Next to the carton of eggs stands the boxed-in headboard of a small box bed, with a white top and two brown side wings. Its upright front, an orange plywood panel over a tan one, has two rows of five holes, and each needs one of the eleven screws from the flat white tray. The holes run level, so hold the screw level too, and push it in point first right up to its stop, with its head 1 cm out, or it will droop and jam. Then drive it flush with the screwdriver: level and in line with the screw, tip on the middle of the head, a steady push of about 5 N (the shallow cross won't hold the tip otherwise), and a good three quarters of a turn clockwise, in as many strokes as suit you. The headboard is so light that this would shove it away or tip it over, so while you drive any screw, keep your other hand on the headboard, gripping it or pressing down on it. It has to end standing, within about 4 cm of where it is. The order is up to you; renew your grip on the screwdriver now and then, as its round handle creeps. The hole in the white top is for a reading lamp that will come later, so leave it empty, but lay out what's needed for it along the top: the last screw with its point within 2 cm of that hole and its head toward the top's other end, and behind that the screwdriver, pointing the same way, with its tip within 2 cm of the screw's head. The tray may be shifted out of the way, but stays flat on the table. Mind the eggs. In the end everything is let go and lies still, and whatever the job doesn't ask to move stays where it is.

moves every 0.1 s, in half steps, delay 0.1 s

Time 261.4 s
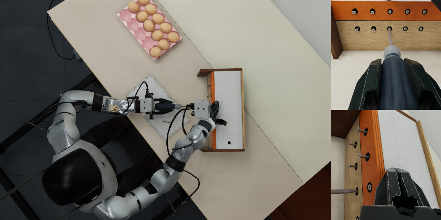C588 R542774268546550573582444487000e493756200 L502787265600505502501507400026e413774269

R487534494493500510500 L503500499586504499490
R490534493492500509500 L504498501585504500490
R488534492492500512500 L504498501582504501490
R487534494492500512500 L503498499579504499490
R486532495493498510500 L503498499574504498490
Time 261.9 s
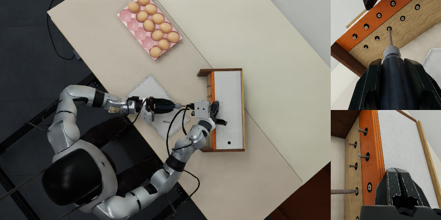C588 R542774268546550573582444487000e493756200 L503786265600505500497566425026e415770273

R487534494493500510500 L503498499573502500490
R487532494493498510500 L504496501570502497490
R487534494493500510500 L502494504568502496490
R487534494493500510500 L502494504561502496490
R490534493492500509500 L502494504556500497490
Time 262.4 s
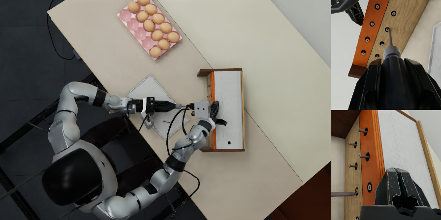C588 R542774268546550573582444487000e493756200 L503787264600505498494595469026e416767276

R488534492492500512500 L501494506544500499490
R487534494492500512500 L501494506536500498490
R487532494493500510500 L497496505521500498490
R489534495492500509500 L489496505511498498490
R487534494493500510500 L477494518492496497490
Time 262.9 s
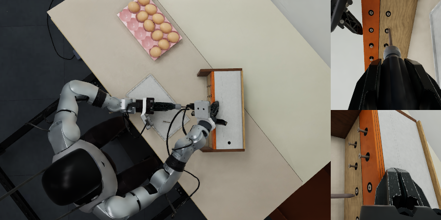C588 R542774268546550573582444487000e493756200 L502787264600506497494600495026e417766277

R487534494493500510500 L473494528482494497490
R486530495493498510500 L477490530477494494490
R487534494492500512500 L491484528480494494490
R488534492492500512500 L498488528482494495490
R488534492493500510500 L501490530485494497490
